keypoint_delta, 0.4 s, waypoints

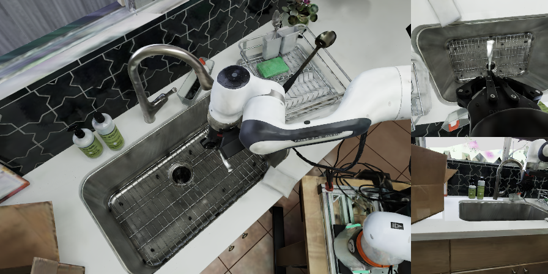R 45 787 370, -6 100 -2, -84 -6 -55, 4. Camera 1151, 1 89 46, 100 -1 0

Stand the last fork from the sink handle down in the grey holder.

R616376545493490562496493574
